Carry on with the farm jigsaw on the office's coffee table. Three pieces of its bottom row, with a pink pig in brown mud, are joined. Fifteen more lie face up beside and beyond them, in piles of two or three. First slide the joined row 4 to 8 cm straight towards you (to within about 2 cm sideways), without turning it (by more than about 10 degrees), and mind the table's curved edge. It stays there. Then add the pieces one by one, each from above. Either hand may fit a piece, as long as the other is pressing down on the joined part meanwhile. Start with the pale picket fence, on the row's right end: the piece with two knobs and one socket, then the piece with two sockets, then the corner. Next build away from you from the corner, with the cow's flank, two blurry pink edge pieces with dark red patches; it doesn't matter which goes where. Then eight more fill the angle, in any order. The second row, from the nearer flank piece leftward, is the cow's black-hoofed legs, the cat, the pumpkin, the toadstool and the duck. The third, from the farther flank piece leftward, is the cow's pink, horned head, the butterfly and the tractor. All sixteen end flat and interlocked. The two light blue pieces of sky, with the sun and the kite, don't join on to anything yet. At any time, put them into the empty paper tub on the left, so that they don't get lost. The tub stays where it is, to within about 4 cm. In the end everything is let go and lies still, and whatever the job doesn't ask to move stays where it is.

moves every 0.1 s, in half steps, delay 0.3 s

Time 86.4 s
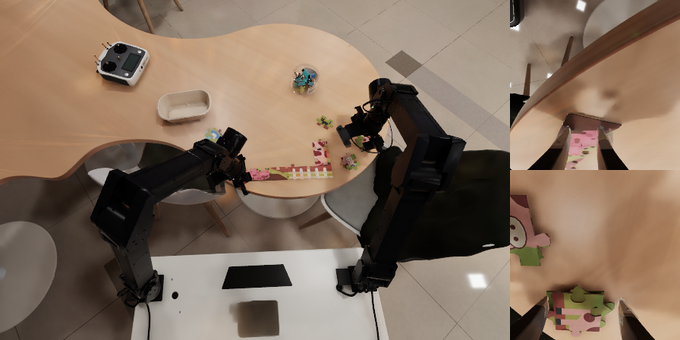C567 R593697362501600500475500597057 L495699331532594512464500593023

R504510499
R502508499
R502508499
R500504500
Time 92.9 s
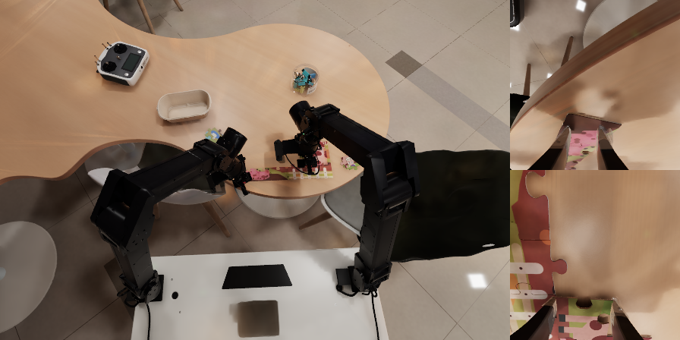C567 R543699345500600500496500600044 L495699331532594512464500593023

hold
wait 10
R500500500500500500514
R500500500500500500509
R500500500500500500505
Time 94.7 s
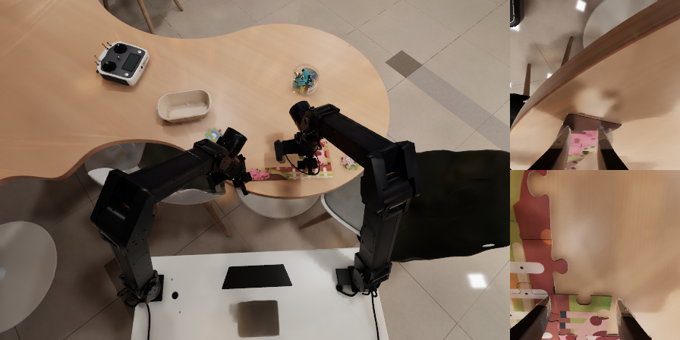C567 R543699345500600500495500600054 L495699331532594512464500593023

R500482500
R518476501
R537474502500498500500
R579474501498494499500
R608476498498490499500
R615490496498488499500
R604500497498486499500
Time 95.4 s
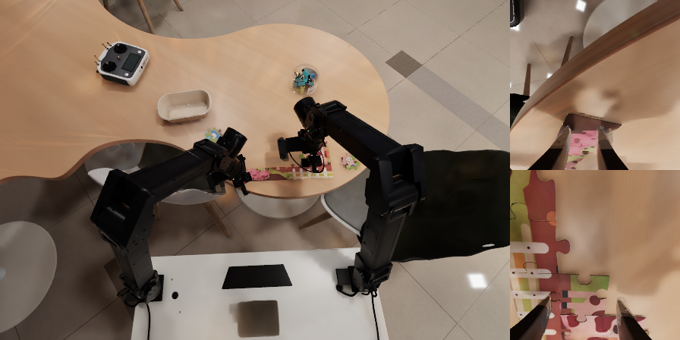C567 R550694346500600501494499600054 L495699331532594512464500593023

R583510500498484499500
R568514500499484502500
R546514498499486502500
R530514496499486502500
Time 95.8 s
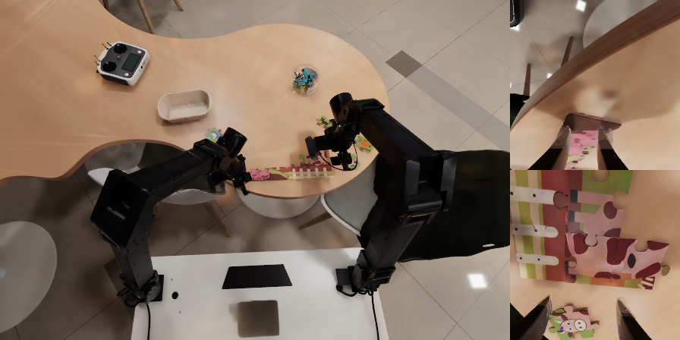C567 R571693346501600500488500599054 L495699331532594512464500593023

R514510495499488502500
R508508494499488502500
R504508495501490502500
R504508495501490502500
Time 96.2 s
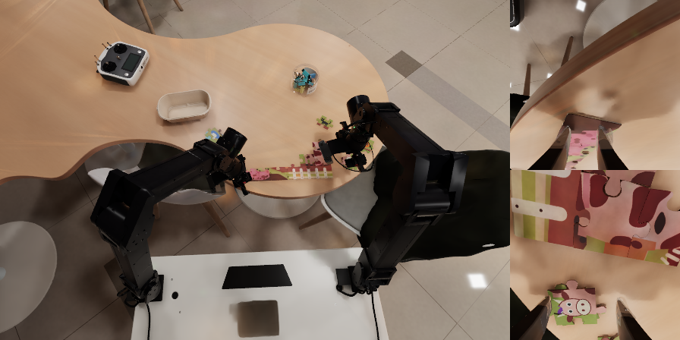C567 R578696345501600499480501598054 L495699331532594512464500593023

R503506497499492502500
R503506497
R503504497
R501504498
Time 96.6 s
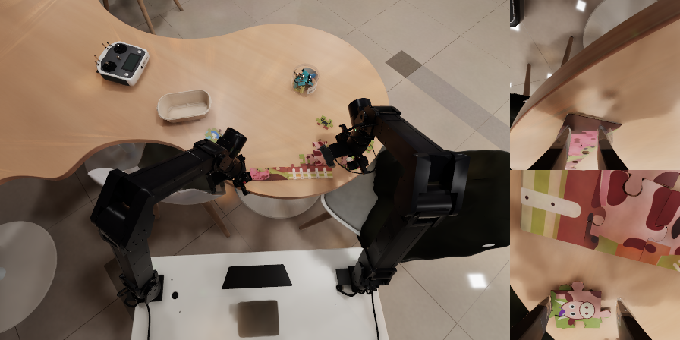C567 R579697344501600500473500596054 L495699331532594512464500593023

R500502500
hold
hold
R503506497
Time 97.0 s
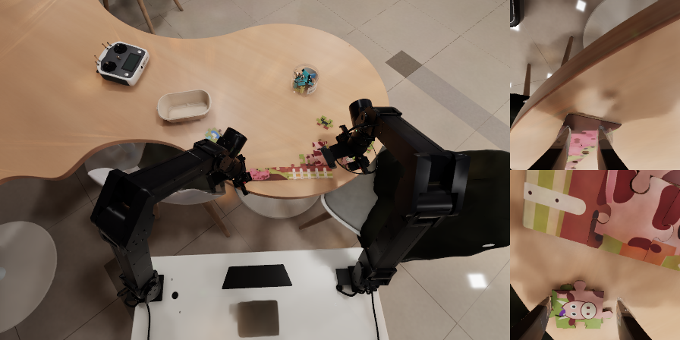C567 R579697344501600500472500596054 L495699331532594512464500593023

R507510496499498502500
R509510496
R507510498
R505510497
R502510499
R502508499
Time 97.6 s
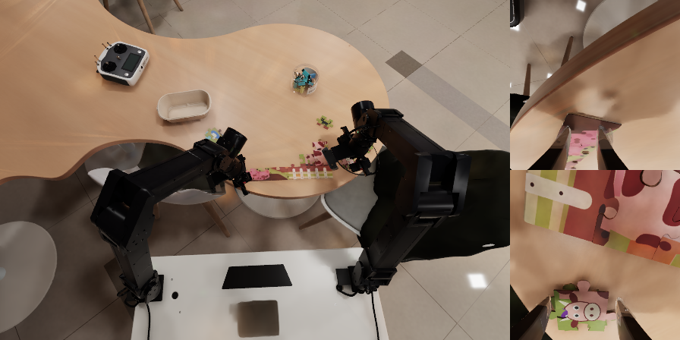C567 R581699343500600500472500596054 L495699331532594512464500593023

R501506498
R501504498
hold
hold
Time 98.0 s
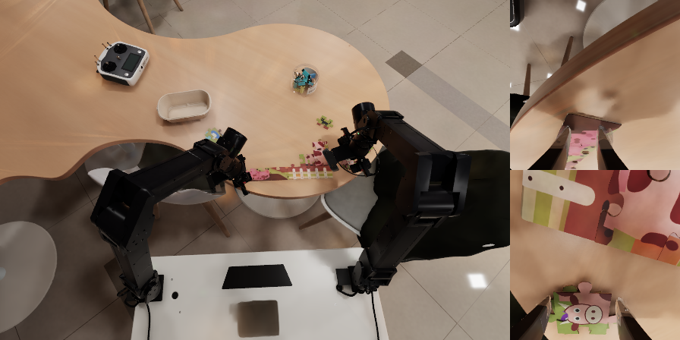C567 R581700343500600500471500596054 L495699331532594512464500593023

hold
R500504500
R500504500
hold
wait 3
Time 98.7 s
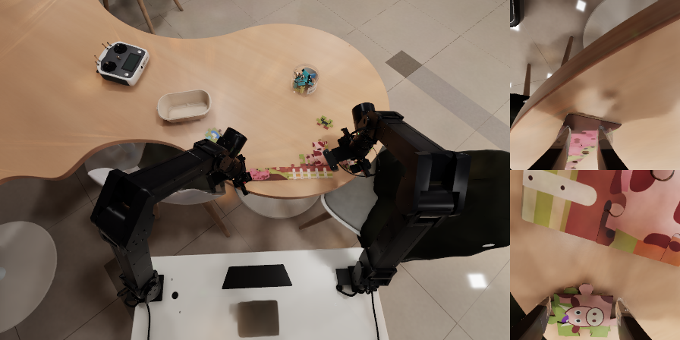C567 R581700343500600500471500596054 L495699331532594512464500593023

hold
R500502500500500500485
R500502500500500500485
R499502502502500501491
R499502502502500501494
R499500502502500501494
R499500502502500501494
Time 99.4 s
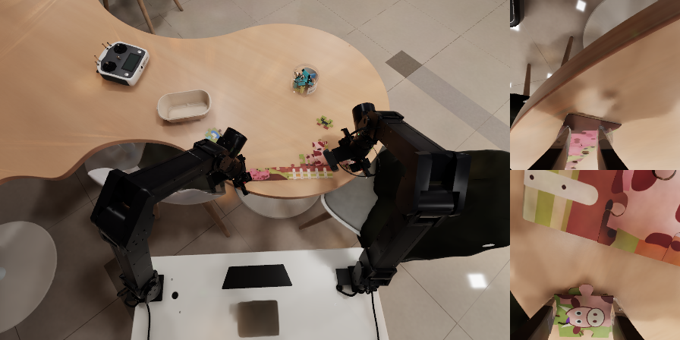C567 R581700343500600500472500596045 L495699331532594512464500593023

R499490502502500499504
R499480502
R493476511500518500500
R485474519500536500500
R464476534499574502500
R449478544497604503500
R438480552497624503500
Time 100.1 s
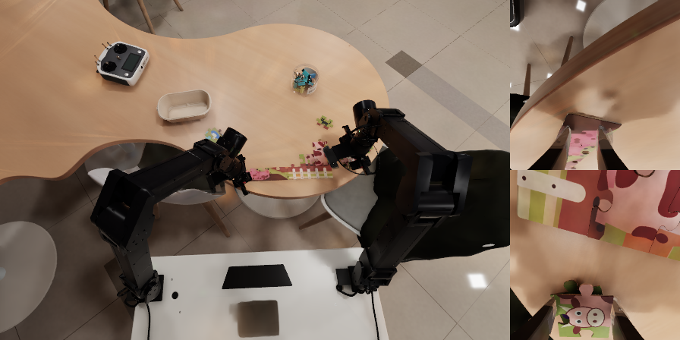C567 R580697346500600502480498598045 L495699331532594512464500593023

R437484549495628503500
R434490544495630503500
R431492539495630503500
R440496523495632503500
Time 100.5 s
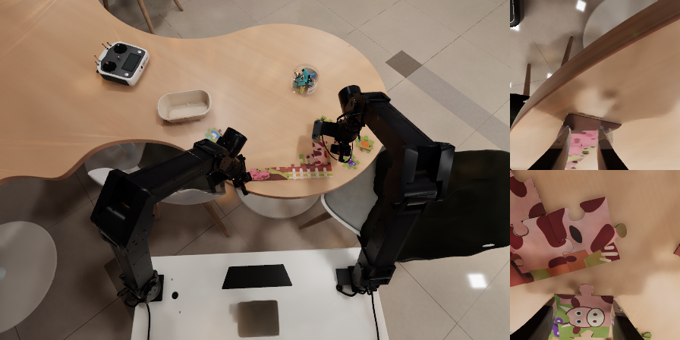C567 R567694357499600502554499584045 L495699331532594512464500593023

R452498510495632503500
R464502496496632501500
R470504490498630501500
R478506488498630501500
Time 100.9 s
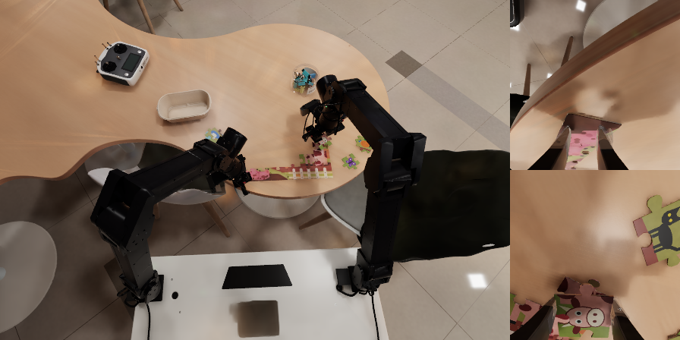C567 R557694361498600501596502530045 L495699331532594512464500593023

R486506490499630502500
R493500494502630501500
R495496495502630501500
R497492497502624501500
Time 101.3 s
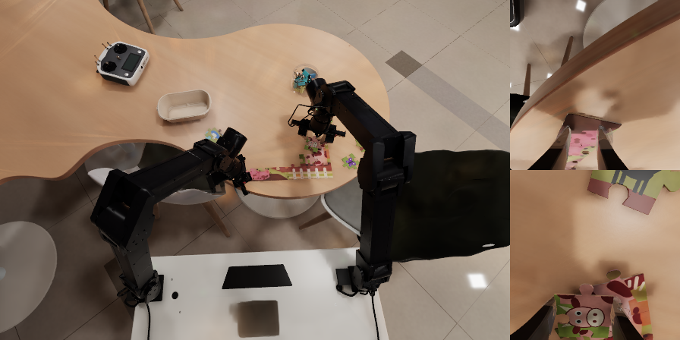C567 R551698359498600499583501444045 L495699331532594512464500593023

R497494497500618500500
R497494495501588498500
R497494495502562499500
R501492498502532499500
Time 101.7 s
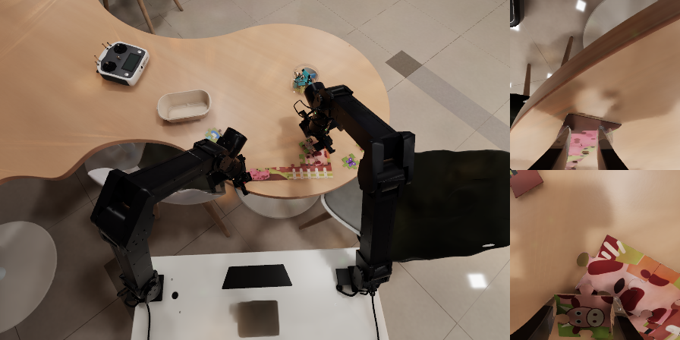C567 R549699358498600500531501405045 L495699331532594512464500593023

R502488501502514499500
R504488501
R504488501
R504488501
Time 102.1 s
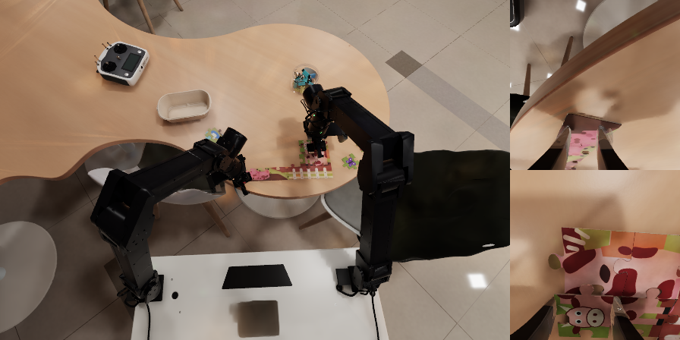C567 R549699358498600500506500400045 L495699331532594512464500593023

R502488501
R504490499
R504494499
hold
hold
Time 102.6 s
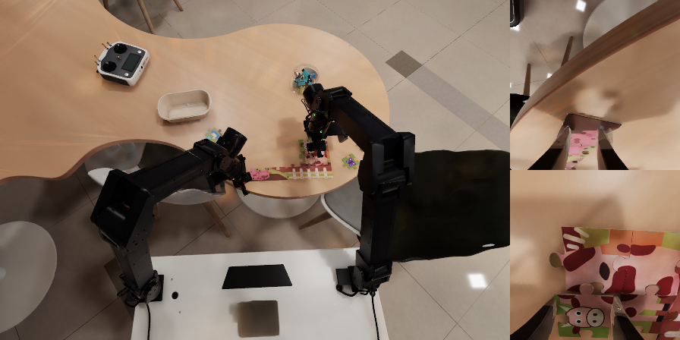C567 R548698358498600501505501400045 L495699331532594512464500593023

hold
hold
hold
R497504497
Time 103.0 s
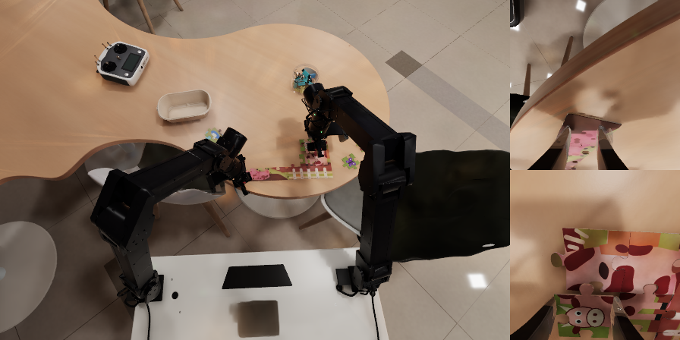C567 R549698358499600501504501400045 L495699331532594512464500593023

R494506492
R492508492500502500500
R491506495
R494504498
R496504499
R498504499
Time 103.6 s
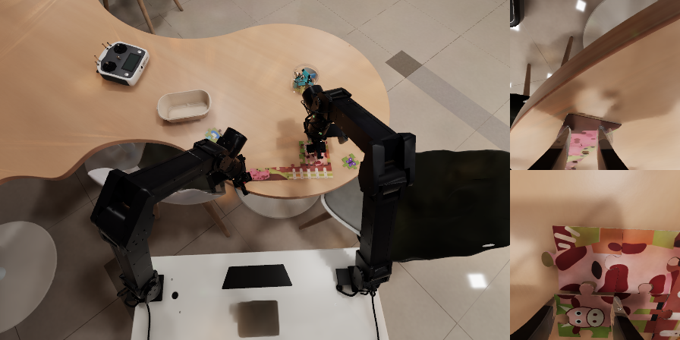C567 R548699356499600500503500400045 L495699331532594512464500593023

hold
hold
hold
hold
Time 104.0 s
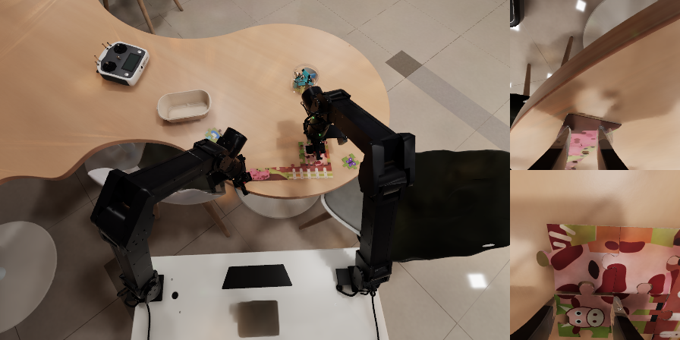C567 R548699356499600500503500400045 L495699331532594512464500593023

R498502501
R498502501
hold
hold
hold
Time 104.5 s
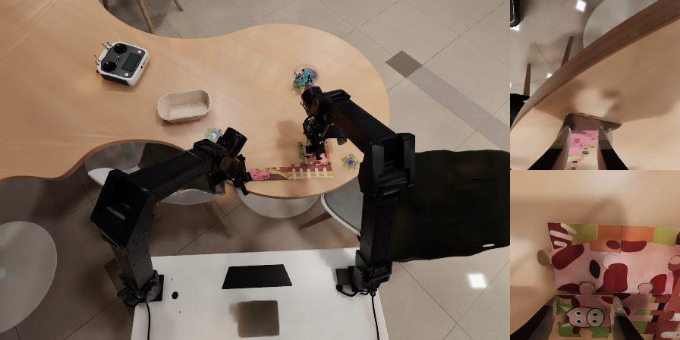C567 R548699356499600501503501400045 L495699331532594512464500593023

hold
hold
hold
R500502500500500500514
R500500500500500500509
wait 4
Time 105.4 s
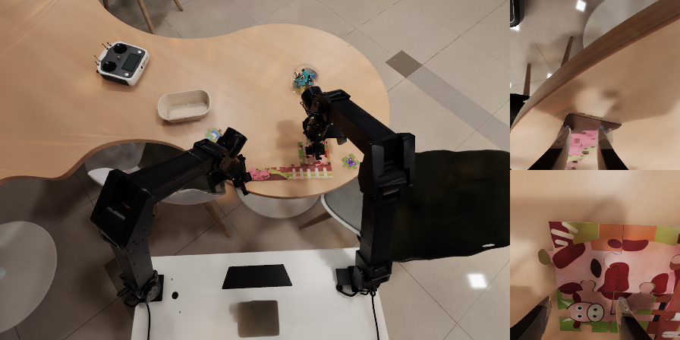C567 R548699356499600501503501400054 L495699331532594512464500593023

R500492500
R500482500
R506476524499504502500
R511474551501508502500
R534478596501516504500
R553482626498524506500
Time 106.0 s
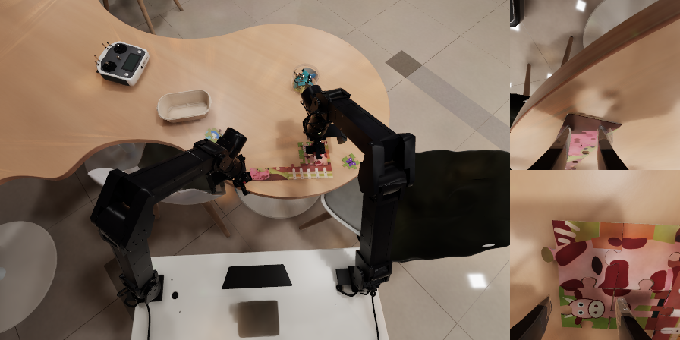C567 R547696358499600502503502400054 L495699331532594512464500593023

R558492599502528507500
R552504552504528507500
R536506520502526507500
R531510508500526506500
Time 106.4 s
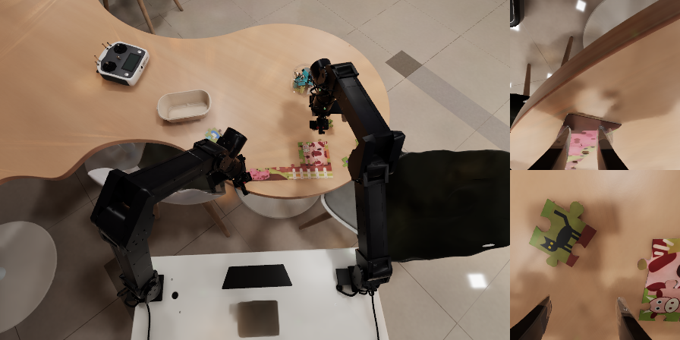C567 R557693382497600507487507401054 L495699331532594512464500593023

R525514499498528506500
R519508499500528506500
R510498503503528505500
R506496502503528505500
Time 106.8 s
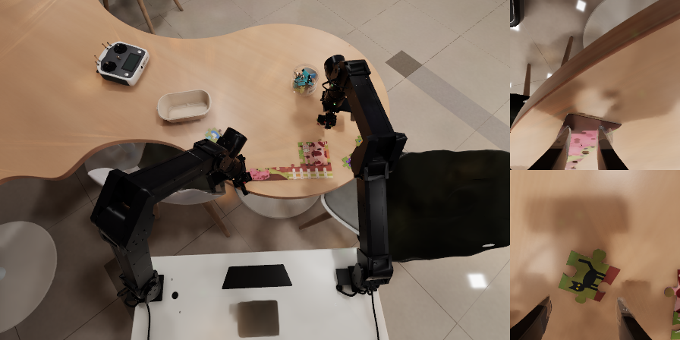C567 R563696383496600506472505404054 L495699331532594512464500593023

R504498499496528505500
R505498497491526504500
R504502493491520504500
R506510485491514502500
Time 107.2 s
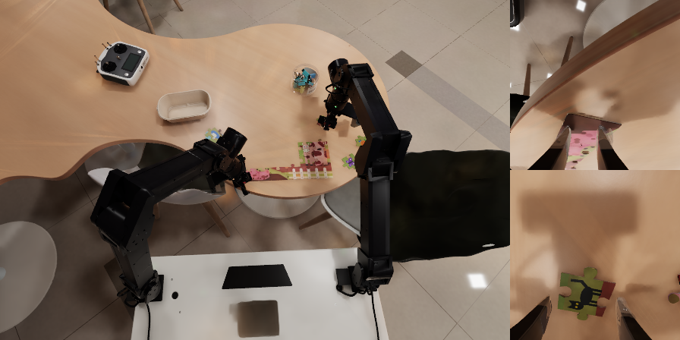C567 R564697383496600507456505410054 L495699331532594512464500593023

R504506493495508503500
hold
hold
hold
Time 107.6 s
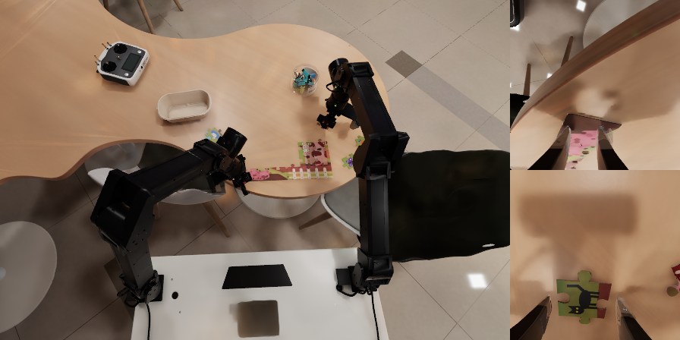C567 R565698382496600503448501415054 L495699331532594512464500593023

hold
hold
hold
hold
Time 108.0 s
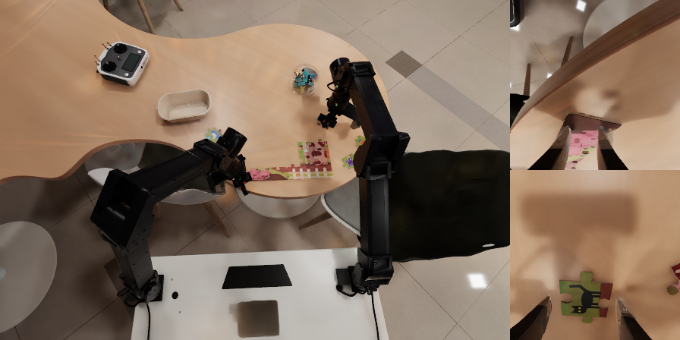C567 R565697382496600503447500415054 L495699331532594512464500593023

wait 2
R501504498
R503510497500502500500
R502508499
R503498503
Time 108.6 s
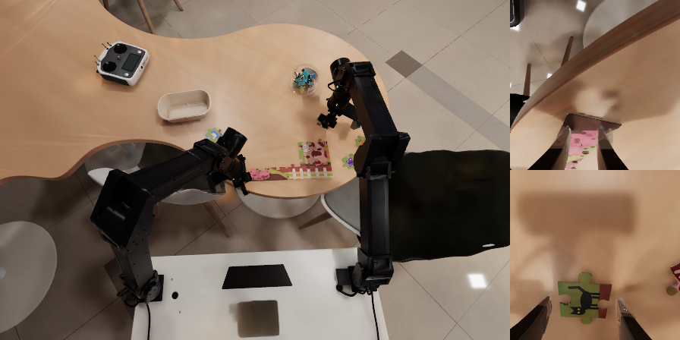C567 R566698382495600502447499415054 L495699331532594512464500593023

R503502503
R503502503
R504504501
R504504501
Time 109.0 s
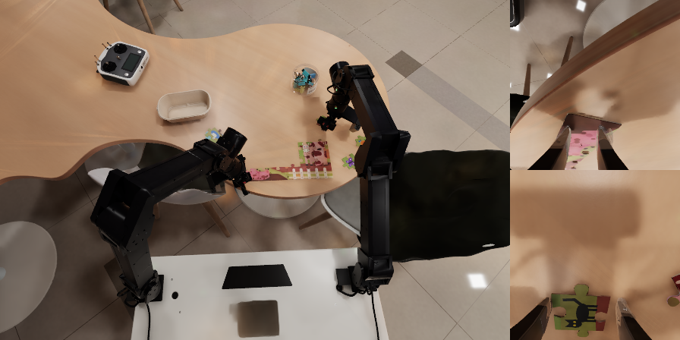C567 R566700381495600502447499415054 L495699331532594512464500593023

R504502501
R504502501
R504502501
R504502501
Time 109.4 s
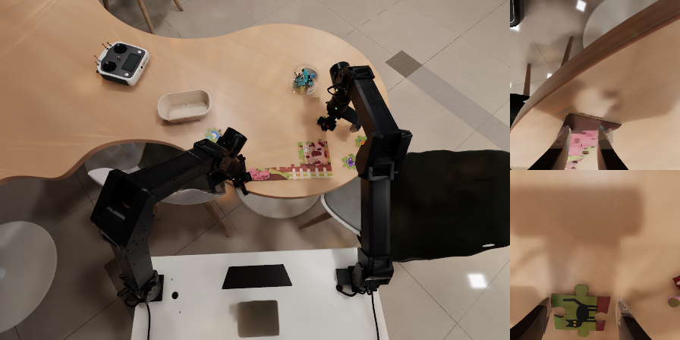C567 R566700381495600503447500415054 L495699331532594512464500593023

R504502501
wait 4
R502502501501500498485
R502502501501500498485
R501502498501500498491
R501502498501500498494
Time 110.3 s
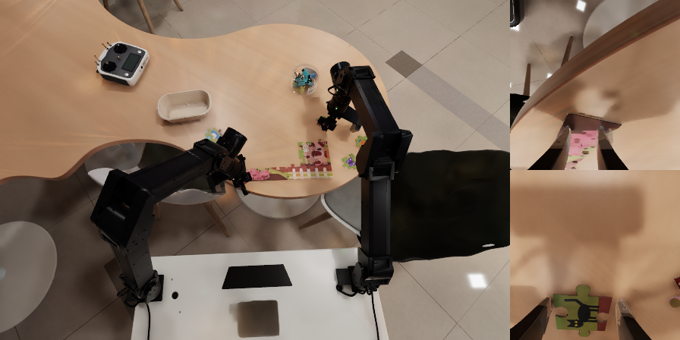C567 R566700381495600504446500416047 L495699331532594512464500593023

R501502498499500498495
R501502498499500498495
R501490498499500498504
R502480499
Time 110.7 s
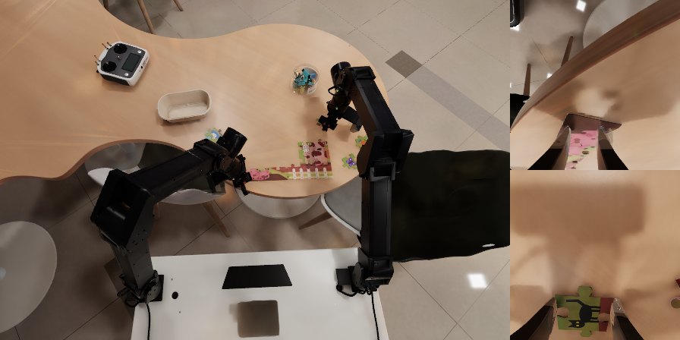C567 R566700381495600504446501416044 L495699331532594512464500593023

R483472472498496499500
R460466448499492504500
R422458404501482504500
R393454374504476507500
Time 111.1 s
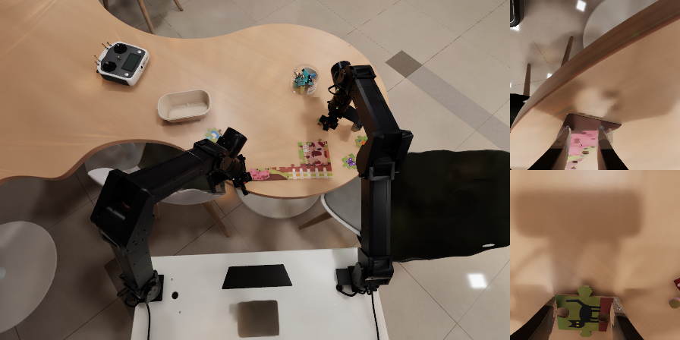C567 R567700379497600501446499416044 L495699331532594512464500593023

R387470391504472507500
R396486426506472508500
R416502459507474506500
R429504472505474505500
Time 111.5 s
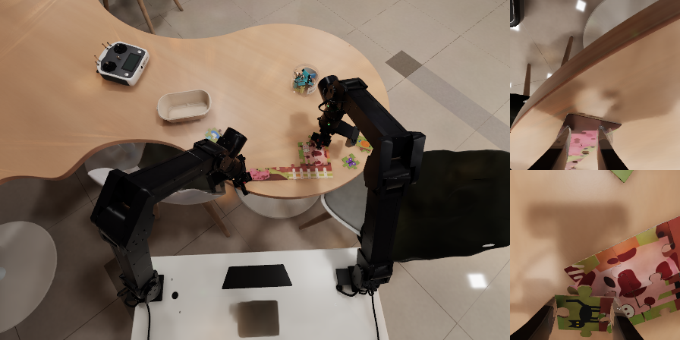C567 R551694356496600498460497408044 L495699331532594512464500593023

R448504484505472505500
R462502486505472504500
R477500492505470504500
R485496496505470504500
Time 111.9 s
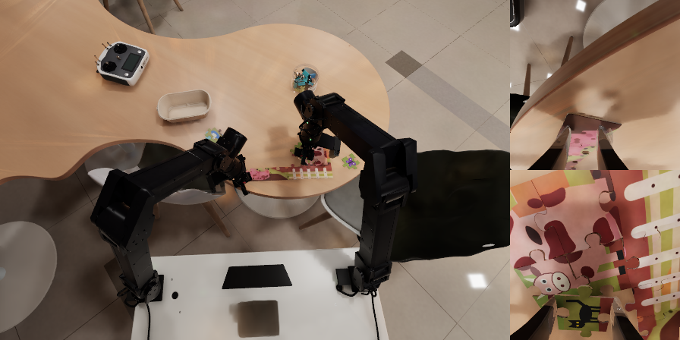C567 R539696349495600499476498403044 L495699331532594512464500593023

R488494497505470504500
R489494495503472503500
R488494497503478503500
R490494497503484503500
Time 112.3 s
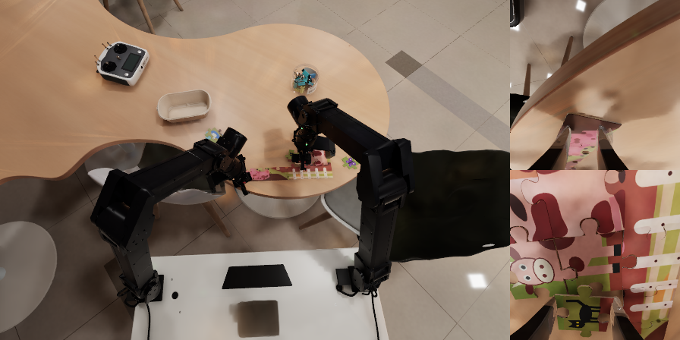C567 R537698346495600499492499400044 L495699331532594512464500593023

R490492499503492503500
R491490502503496503500
R491490502503496503500
R491490502
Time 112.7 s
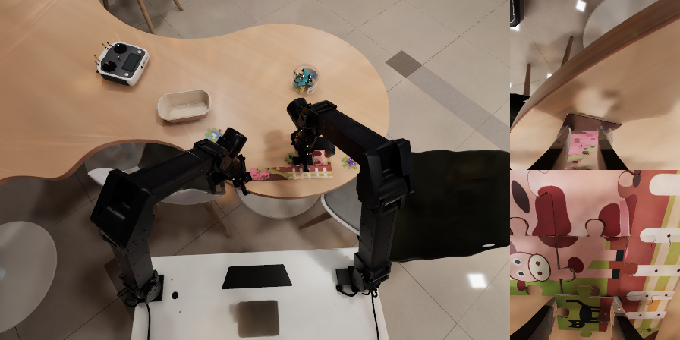C567 R537699345495600499502499400044 L495699331532594512464500593023

R491488502
R493492502
R495496503
R496496501
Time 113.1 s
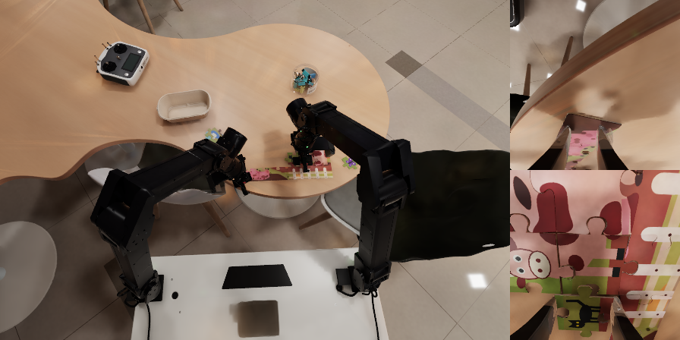C567 R536698345495600499503500400044 L495699331532594512464500593023

R496498501
hold
hold
hold
